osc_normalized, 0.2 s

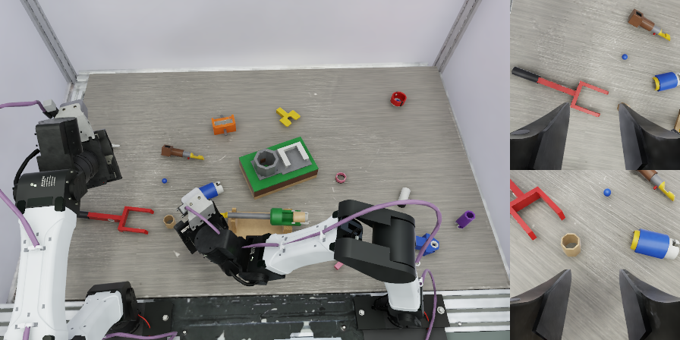R 199 157 92, 75 59 -31, 63 -78 4, 47. L 259 327 237, 72 9 -68, 20 -98 8, 47. Camera -182 16 959, 51 -1 -86, -3 -100 -1

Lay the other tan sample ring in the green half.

[-0.035, 0.066, -0.126, 0.008, -0.004, 0.028, -0.07, 0.032, 0.029, 0.041, 0.052, -0.020, -0.022, -0.07]
